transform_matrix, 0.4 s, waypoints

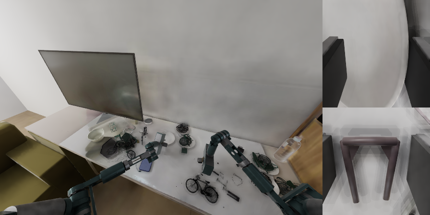R 478 -279 13, 0 0 -100, 93 -37 0, 37. L 687 -15 28, 65 -31 -69, -61 31 -73, 30. Base. Camera 96 2 746, 84 -1 -54, -1 -100 -1
right matrix: 0.369 0.929 0.001 0.478 0.929 -0.369 0.005 -0.279 0.005 -0.001 -1.000 0.013; gripper: 0.037
left matrix: -0.440 -0.615 0.654 0.687 -0.898 0.309 -0.313 -0.015 -0.010 -0.725 -0.688 0.028; gripper: 0.030
base: 0.000 0.000 0.000

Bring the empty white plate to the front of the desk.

right matrix: 0.369 0.929 -0.002 0.477 0.929 -0.369 0.005 -0.279 0.004 -0.003 -1.000 0.015
left matrix: -0.445 -0.612 0.654 0.691 -0.895 0.311 -0.318 -0.021 -0.009 -0.727 -0.687 0.027
